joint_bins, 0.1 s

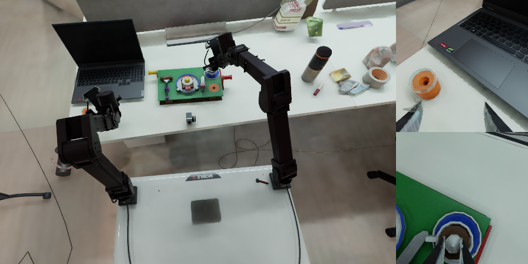R joints 17 130 114 -33 -5 -5, 567 -106 104, 57 29 -77, 42 -91 -3, 16. L joints 5 93 39 21 -32 -17, 398 435 79, 64 58 -50, 66 -75 -1, 65. Camera -198 31 886, 46 -3 -89, -10 -100 -2

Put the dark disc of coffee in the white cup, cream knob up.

128 128 128 128 128 128 0 130 129 129 127 126 126 190
